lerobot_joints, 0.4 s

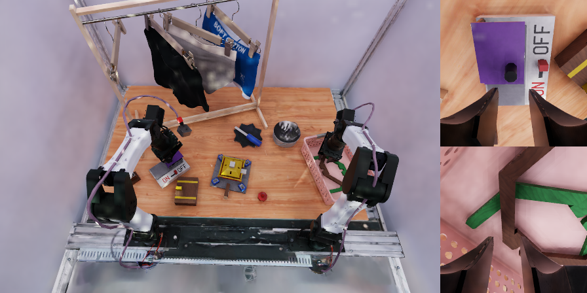R joints -14 101 69 -44 3 12, 328 -389 48, 22 -11 -97, -45 -89 0, 28. L joints -5 86 67 -56 14 43, 290 265 108, 22 -26 -94, -76 -65 0, 33. Camera -165 40 956, 51 2 -86, 2 -100 -1
{"right_j1.pos": -13.9, "right_j2.pos": 101.0, "right_j3.pos": 69.5, "right_j4.pos": -43.9, "right_j5.pos": 3.1, "right_j6.pos": 12.3, "right_grip.pos": 32, "left_j1.pos": -4.7, "left_j2.pos": 86.1, "left_j3.pos": 66.7, "left_j4.pos": -55.6, "left_j5.pos": 13.6, "left_j6.pos": 42.9, "left_grip.pos": 38}

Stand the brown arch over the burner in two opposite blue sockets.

{"right_j1.pos": -14.0, "right_j2.pos": 103.1, "right_j3.pos": 67.9, "right_j4.pos": -39.9, "right_j5.pos": 3.4, "right_j6.pos": 12.5, "right_grip.pos": 33, "left_j1.pos": -4.7, "left_j2.pos": 86.1, "left_j3.pos": 66.7, "left_j4.pos": -55.6, "left_j5.pos": 13.6, "left_j6.pos": 42.9, "left_grip.pos": 37}
